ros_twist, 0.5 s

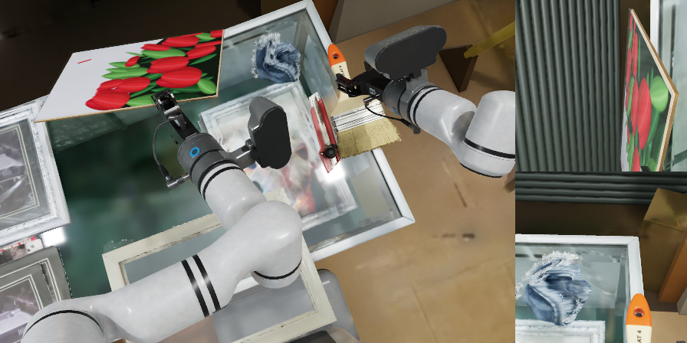R 480 -279 84, 65 3 -76, 7 -100 2, 53. L 516 62 174, 83 24 -51, -53 3 -85, 6. Camera 248 1 755, 18 -7 -98, -36 -93 0

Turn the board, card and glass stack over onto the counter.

right_twist: {linear: {x: -0.027, y: -0.006, z: -0.007}, angular: {x: 0.04, y: 0.16, z: -0.24}}
right_gripper: {position: 0.052}
left_twist: {linear: {x: 0.029, y: -0.041, z: -0.114}, angular: {x: 0.12, y: -0.33, z: 0.26}}
left_gripper: {position: 0.000}
